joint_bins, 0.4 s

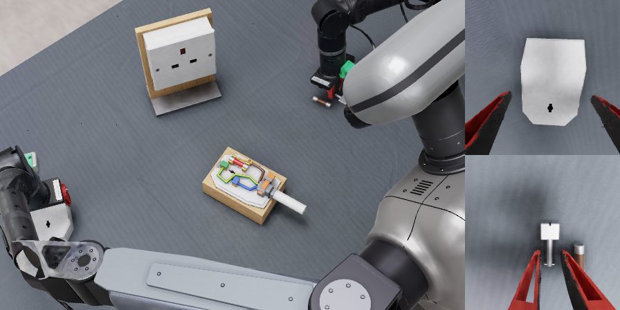R joints 20 141 -80 -11 -87 -127, 396 -256 12, -20 -4 -98, -17 99 0, 21. L joints -29 145 -130 2 68 10, 584 419 54, 13 -6 -99, -44 -90 0, 98. Camera -28 461 1132, 36 -33 -87, -68 -73 0

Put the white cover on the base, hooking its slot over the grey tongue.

128 128 128 128 128 128 53 131 130 125 128 126 129 255
